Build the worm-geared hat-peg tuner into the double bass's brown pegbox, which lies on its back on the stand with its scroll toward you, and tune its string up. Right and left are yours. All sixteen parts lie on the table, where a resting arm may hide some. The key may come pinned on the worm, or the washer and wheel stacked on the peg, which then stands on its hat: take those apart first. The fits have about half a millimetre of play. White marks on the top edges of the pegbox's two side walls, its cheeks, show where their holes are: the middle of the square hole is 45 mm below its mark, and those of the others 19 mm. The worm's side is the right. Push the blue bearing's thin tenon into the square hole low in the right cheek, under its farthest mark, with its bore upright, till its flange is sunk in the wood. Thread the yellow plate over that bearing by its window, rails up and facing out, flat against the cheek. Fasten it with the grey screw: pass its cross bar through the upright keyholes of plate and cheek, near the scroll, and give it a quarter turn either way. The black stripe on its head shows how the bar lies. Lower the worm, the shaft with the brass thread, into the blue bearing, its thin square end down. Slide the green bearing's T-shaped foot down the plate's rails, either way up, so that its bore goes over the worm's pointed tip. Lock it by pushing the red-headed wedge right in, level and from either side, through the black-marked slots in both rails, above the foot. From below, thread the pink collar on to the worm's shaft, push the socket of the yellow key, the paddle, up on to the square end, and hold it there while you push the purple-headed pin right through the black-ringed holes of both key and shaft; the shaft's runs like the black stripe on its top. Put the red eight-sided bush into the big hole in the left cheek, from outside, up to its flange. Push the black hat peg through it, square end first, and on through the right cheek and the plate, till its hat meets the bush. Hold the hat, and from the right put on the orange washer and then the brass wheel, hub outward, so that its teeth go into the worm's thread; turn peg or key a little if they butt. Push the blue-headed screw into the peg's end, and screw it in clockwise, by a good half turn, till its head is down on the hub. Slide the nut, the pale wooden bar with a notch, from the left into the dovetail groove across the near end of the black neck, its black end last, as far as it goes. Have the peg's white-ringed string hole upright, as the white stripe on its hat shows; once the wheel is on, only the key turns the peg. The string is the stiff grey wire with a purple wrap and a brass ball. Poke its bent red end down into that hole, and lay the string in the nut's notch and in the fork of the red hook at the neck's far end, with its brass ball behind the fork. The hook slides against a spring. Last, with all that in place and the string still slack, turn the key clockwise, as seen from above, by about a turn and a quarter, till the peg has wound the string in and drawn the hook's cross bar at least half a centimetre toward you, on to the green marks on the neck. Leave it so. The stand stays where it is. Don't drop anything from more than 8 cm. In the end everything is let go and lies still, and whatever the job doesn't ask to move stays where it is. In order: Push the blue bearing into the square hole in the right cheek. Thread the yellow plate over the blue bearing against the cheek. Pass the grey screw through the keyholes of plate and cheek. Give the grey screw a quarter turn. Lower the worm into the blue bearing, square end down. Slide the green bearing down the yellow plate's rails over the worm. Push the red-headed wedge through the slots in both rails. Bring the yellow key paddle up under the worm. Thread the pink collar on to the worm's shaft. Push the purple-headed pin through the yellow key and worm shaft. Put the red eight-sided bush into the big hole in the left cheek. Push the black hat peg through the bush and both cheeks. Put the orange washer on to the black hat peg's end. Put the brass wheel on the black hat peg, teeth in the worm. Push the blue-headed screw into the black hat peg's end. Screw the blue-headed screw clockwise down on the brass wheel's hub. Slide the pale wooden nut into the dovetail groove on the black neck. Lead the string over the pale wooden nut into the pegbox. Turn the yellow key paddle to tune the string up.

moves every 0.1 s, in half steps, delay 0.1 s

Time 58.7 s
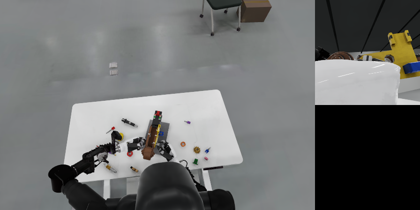C560 R492754328430434525518518597015e571757238 L474755332592466480535546582003e384714277

R500500497471500506490 L502500497
R500498497477500505490 L502500497
R500498497480500503490e514496508 L502498497
R500500497489500502490e516498512
hold
